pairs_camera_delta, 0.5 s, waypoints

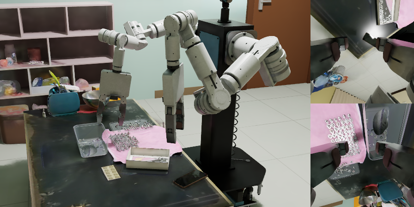R -243 98 1960, -17 92 35, -98 -12 -17, 101. L 83 123 1488, 5 92 39, 36 -38 85, 102. Camera 887, 0 -94 -34

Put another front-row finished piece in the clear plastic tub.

R: position x=+35 y=-2 z=+23 rotation rx=-4.7 ry=+49.9 rz=+10.1 | L: position x=+1 y=+1 z=+3 rotation rx=+0.1 ry=+0.1 rz=-0.1
